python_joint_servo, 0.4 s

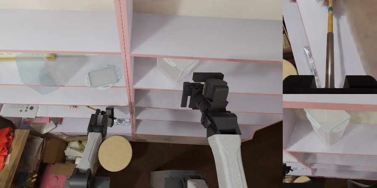R joints 1 71 73 -41 -1 -1, 338 -221 837, 77 2 -64, 3 -100 0, 74. L joints -2 209 131 21 -24 -73, 479 242 138, 50 39 -77, 86 -30 41, 13. Camera 52 -3 1465, 43 -1 -90, 2 -100 2
right.servo_j([0.010, 1.247, 1.269, -0.717, -0.013, -0.013])
right.gripper.move(0.074)
left.servo_j([-0.028, 3.654, 2.282, 0.367, -0.421, -1.268])
left.gripper.move(0.013)

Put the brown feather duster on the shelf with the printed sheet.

left.servo_j([-0.028, 3.654, 2.282, 0.363, -0.413, -1.268])
left.gripper.move(0.028)
